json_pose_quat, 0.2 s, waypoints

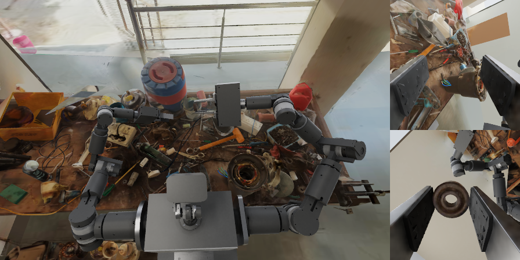R 383 -42 605, 11 98 -17, -66 -6 -75, 33. L 503 109 369, 14 -89 -44, -31 -46 83, 52. Camera -109 -31 1226, 53 1 -85, -3 -100 -3
{"right": {"position": [0.383, -0.042, 0.605], "rotation": [0.615, -0.703, 0.305, 0.186], "gripper": 0.033}, "left": {"position": [0.503, 0.109, 0.369], "rotation": [0.510, 0.843, -0.096, 0.143], "gripper": 0.052}}

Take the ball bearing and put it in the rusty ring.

{"right": {"position": [0.381, -0.041, 0.603], "rotation": [0.614, -0.704, 0.305, 0.185], "gripper": 0.000}, "left": {"position": [0.461, 0.047, 0.469], "rotation": [0.594, 0.753, -0.194, 0.205]}}
